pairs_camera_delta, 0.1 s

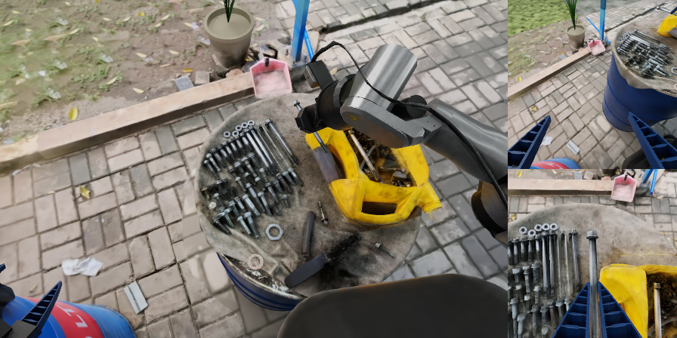R 138 -110 730, -19 1 98, 91 -37 18, 9. L -370 182 491, 21 -45 87, 97 24 -11, 101. Camera 732, 0 -45 -89

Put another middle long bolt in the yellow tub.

R: position x=+64 y=+6 z=-2 rotation rx=+0.0 ry=+1.6 rz=+3.2 grip=-9
